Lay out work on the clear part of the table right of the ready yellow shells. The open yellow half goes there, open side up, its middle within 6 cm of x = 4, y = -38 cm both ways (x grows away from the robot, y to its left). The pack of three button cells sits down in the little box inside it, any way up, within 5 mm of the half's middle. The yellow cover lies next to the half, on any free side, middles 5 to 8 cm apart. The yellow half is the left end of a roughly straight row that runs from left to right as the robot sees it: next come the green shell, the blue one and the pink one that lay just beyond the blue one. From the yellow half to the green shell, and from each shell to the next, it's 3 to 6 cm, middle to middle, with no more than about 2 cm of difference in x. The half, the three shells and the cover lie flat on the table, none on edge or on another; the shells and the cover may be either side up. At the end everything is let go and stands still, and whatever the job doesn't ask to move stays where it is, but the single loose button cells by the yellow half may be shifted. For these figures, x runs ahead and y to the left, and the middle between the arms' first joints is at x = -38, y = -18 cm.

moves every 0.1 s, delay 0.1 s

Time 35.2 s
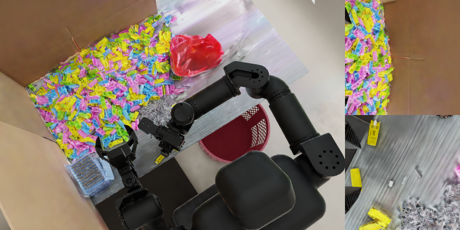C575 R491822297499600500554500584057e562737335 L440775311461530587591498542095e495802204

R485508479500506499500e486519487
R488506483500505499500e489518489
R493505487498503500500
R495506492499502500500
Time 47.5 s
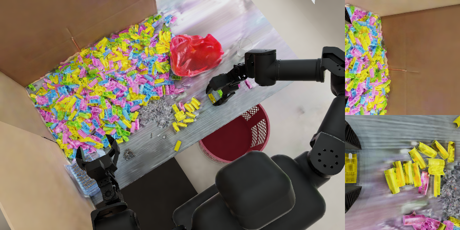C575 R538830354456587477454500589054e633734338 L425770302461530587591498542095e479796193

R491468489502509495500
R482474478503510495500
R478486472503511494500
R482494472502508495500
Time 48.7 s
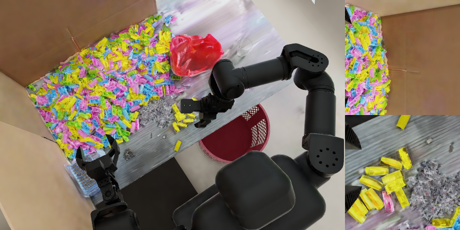C575 R520819328475597499496500600054e605736345 L425770302461530587591498542095e479796193

R482502476500509494500
R483503478499509494500
R482503475499512493500
R483503477500510494500
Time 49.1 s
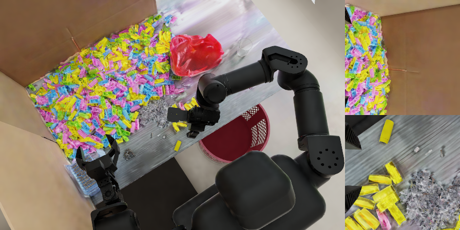C575 R512820317484599501512501599054e591737344 L425770302461530587591498542095e479796193

R486506480499509494500e473509493
R486508481498509494500e474511492
R486509480498508495500
R490507485499506496500
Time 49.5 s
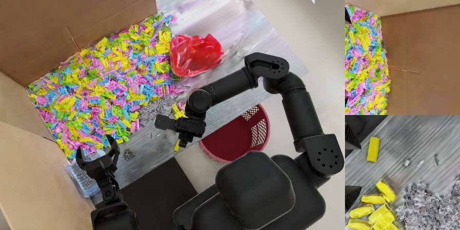C575 R506821309492600502525500597054e579739342 L425770302461530587591498542095e479796193

R493508488499505497500
R495509492499505497500
R497509493499504497500
R497507495499503498500
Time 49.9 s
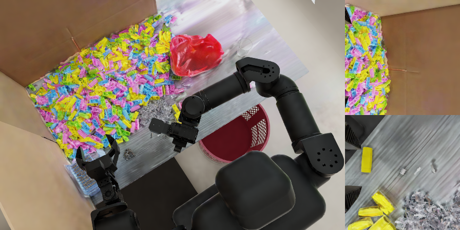C575 R503824305497600501532500595054e573740339 L425770302461530587591498542095e479796193

R498506495
R498506496499502499500
R498506496499503498500
R498505496499503498500e493498498
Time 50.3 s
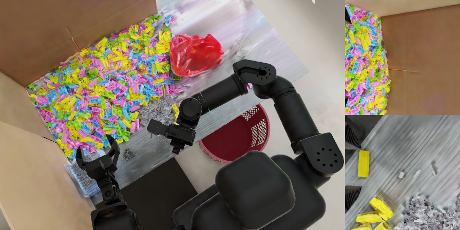C575 R502826303498600500534500594054e571742338 L425770302461530587591498542095e479796193

R499505496e494497498
R499502499
hold
hold
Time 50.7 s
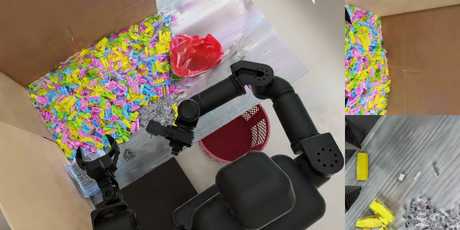C575 R502827302500600500536501593054e570741338 L425770302461530587591498542095e479796193

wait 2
R499504498
R499507498
R500506498
R500506499
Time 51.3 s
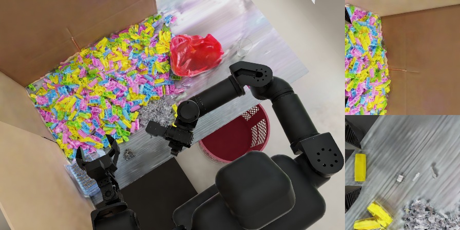C575 R501829302500600499536501593054e569742337 L425770302461530587591498542095e479796193

R500506499
R501507499
R501507499
R501507499
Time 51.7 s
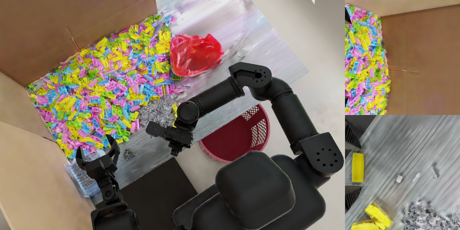C575 R501831302500600500536501593054e569743337 L425770302461530587591498542095e479796193

R500505499
R500503500500500500482
R500502500500500500482
R501502499500500500486
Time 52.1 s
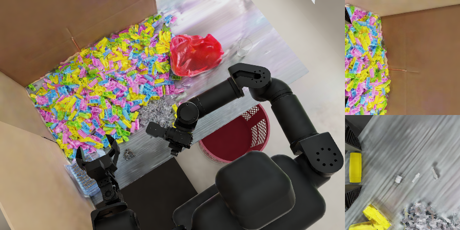C575 R501832302500600500536501593048e569744337 L425770302461530587591498542095e479796193

R501501499500500500493
R501501499500500499493
R501501500500500499493
R501501500
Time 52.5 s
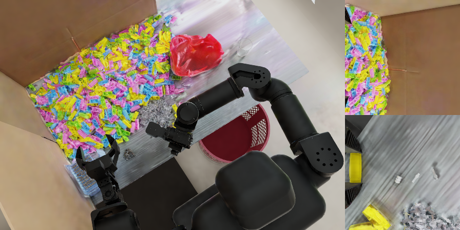C575 R501832302500600500536500593044e569744337 L425770302461530587591498542095e479796193

hold
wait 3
R501494500
R501487500
R508476507500495501490
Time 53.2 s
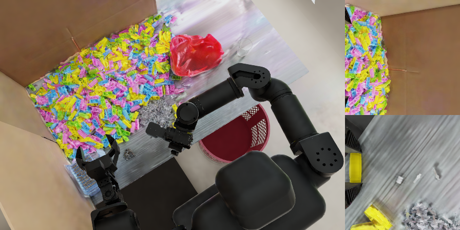C575 R502831301501600500536500593044e569743337 L425770302461530587591498542095e479796193

R514469515500490501490
R520477522500488501490
R523488524500487501490
R525494524500488501490
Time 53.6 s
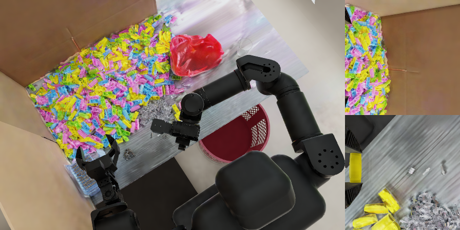C575 R509823307501600499522501598044e575737340 L425770302461530587591498542095e479796193

R524495522500488501490
R525496523500488501490
R524496522500489500490
R525497522500489500490
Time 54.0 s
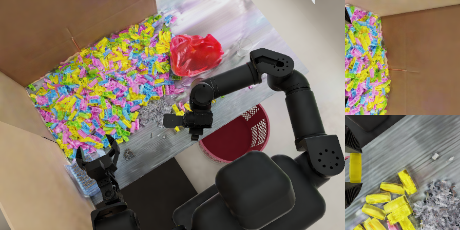C575 R520823317501600500503500600044e584736343 L425770302461530587591498542095e479796193

R526498522500487501490
R525498521500488501490
R524497519499489501490
R524497520499488501490e528494503
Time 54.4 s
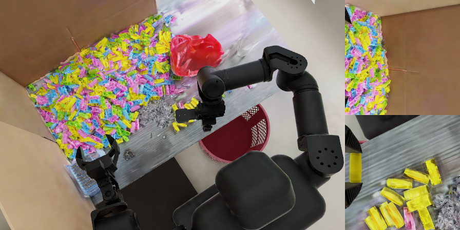C575 R531823326501600500485500599044e593738344 L425770302461530587591498542095e479796193

R523497520499488501490e529481504
R525496522501486501490
R528499522501486501490
R526501518500488500490e533469499
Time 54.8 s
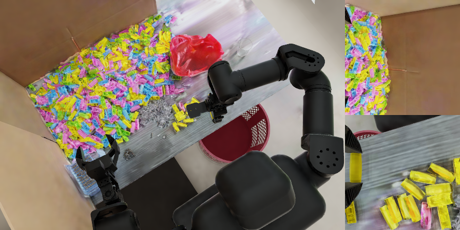C575 R540823335500600500469500595044e604734345 L425770302461530587591498542095e479796193

R518500510500492500504e518472499
R511505509501494500500
R507510507500494500490
R508511505500494500490
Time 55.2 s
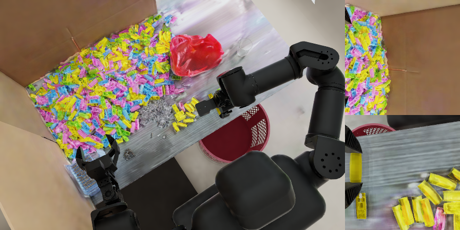C575 R547825339500600500457500590044e612727345 L425770302461530587591498542095e479796193

R507508504500495500504
R504504502
R500503501500500500490
R498504501
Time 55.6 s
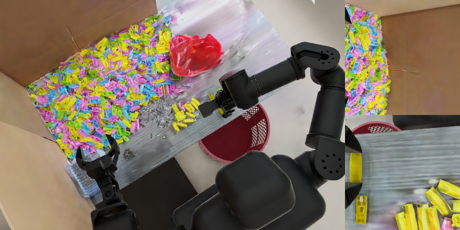C575 R549829341501600500452501588044e614726344 L425770302461530587591498542095e479796193

R498505500500500501504e497497501
R498505500e497497501
R499504502501500500490
R498504502
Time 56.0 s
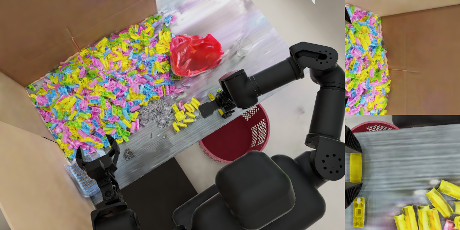C575 R549831341501600500453501588044e613726345 L425770302461530587591498542095e479796193

R498503500500500500504
R498501500500500501514
R498500500500500501512
R498500500500500501509
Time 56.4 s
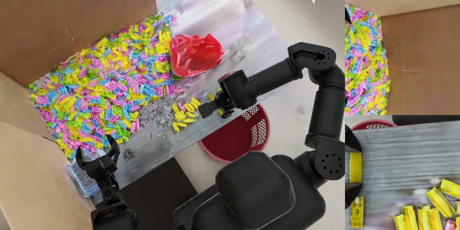C575 R549832341501600500453500588048e612726345 L425770302461530587591498542095e479796193

hold
hold
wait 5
R500492500
R500485500
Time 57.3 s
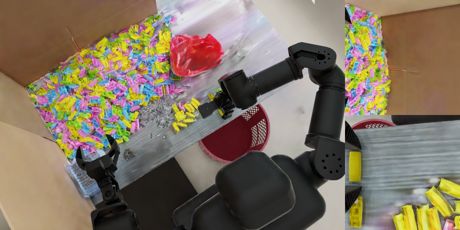C575 R549832341500600500453500588054e613726345 L425770302461530587591498542095e479796193

R495476499500505500468
R491470496500511500468
R477476493501515501475
R468485488500516500491
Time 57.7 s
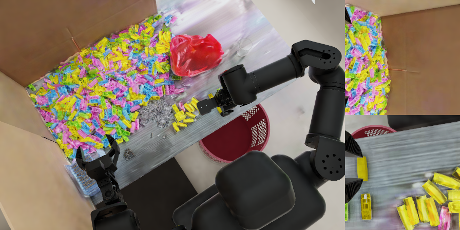C575 R547823339500600500463500593028e611725345 L425770302461530587591498542095e479796193

R478494490499510500500e474503502
R477497491500511501500e475496501
R474499490501515499500
R479500493500510500500
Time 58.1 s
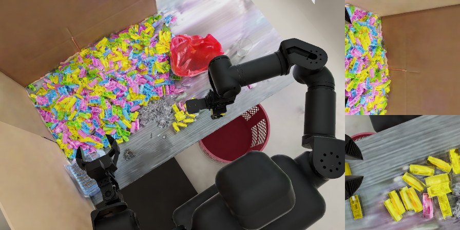C575 R537820334500600500481500598024e601727346 L425770302461530587591498542095e479796193

R480501493500511500500
R473501488500515499500e472485497
R480501493501510499500e476485498
R482501496502510499500
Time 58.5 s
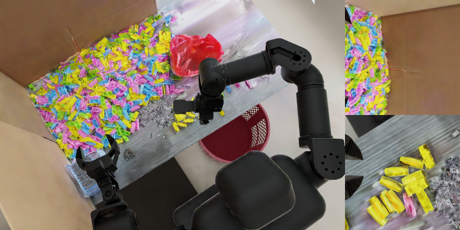C575 R527820329500600499499501600024e590725345 L425770302461530587591498542095e479796193

R475501488500515500500
R481501491500510500500
R482501493501510499500
R473500488501515499500
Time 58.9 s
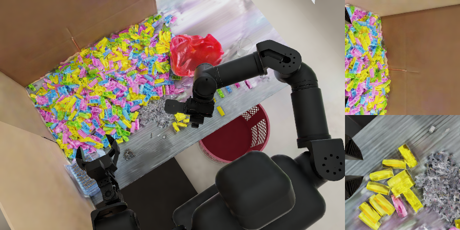C575 R519820326500600499516501599024e583723344 L425770302461530587591498542095e479796193

R480500490500510500500
R481501492500510500500
R473501488500515500500
R480502489500509500500
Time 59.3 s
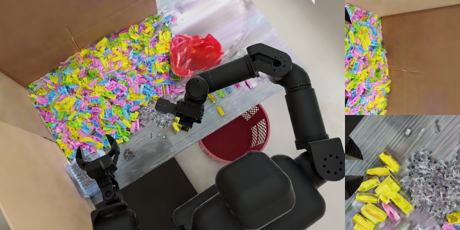C575 R509819321499600499534501594024e577723342 L425770302461530587591498542095e479796193

R482503490500510499500e488513496
R474503487500515499500e484518494
R479503486499510500500
R483504489500508500500
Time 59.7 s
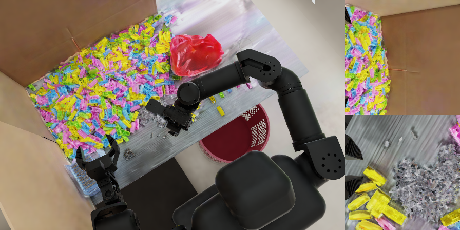C575 R500820317500600500550500587024e571727340 L425770302461530587591498542095e479796193

R482506491500510500500
R481506488500509500500e490522494
R487504493500507500500e496523496
R489506490498506501500
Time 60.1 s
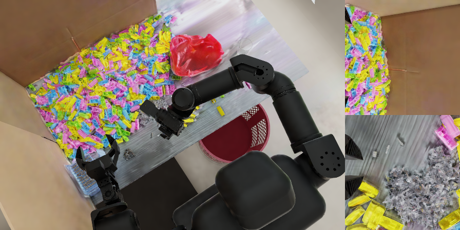C575 R494822314500600501561499579024e567732338 L425770302461530587591498542095e479796193

R491506493499505500500
R493506495500504500500
R494505496500503500500e498514496
R495505496500503500500e499515497
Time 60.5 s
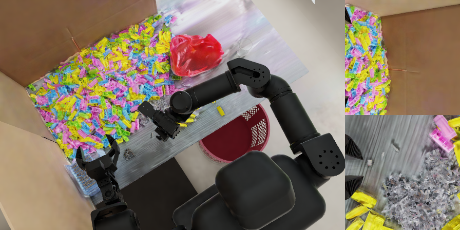C575 R490824312500600500566500575024e565736336 L425770302461530587591498542095e479796193

R495505494
R495504495500502500500
R495503496500503500500
R496503496
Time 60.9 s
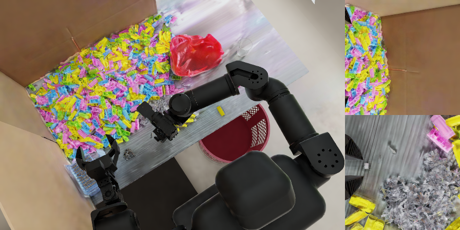C575 R489825311500600500569500572024e565740335 L425770302461530587591498542095e479796193

R498502498
R499501498e500506499
Re501506499
R500501498
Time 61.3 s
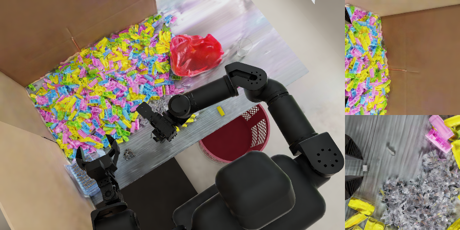C575 R488826310500600500570500571024e564741335 L425770302461530587591498542095e479796193

hold
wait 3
R500503501
R500507502500499500500
R500506500
